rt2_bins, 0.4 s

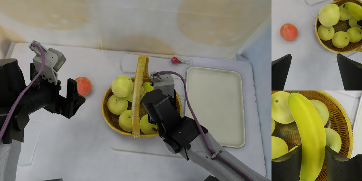R 275 -86 110, 75 5 -66, 12 -99 5, 38. L 267 173 245, 64 -50 -59, -50 -85 18, 85. Camera 3 4 864, 40 -2 -92, -1 -100 2

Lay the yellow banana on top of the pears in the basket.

0 128 128 128 128 128 128 167 128 128 128 128 128 128 6
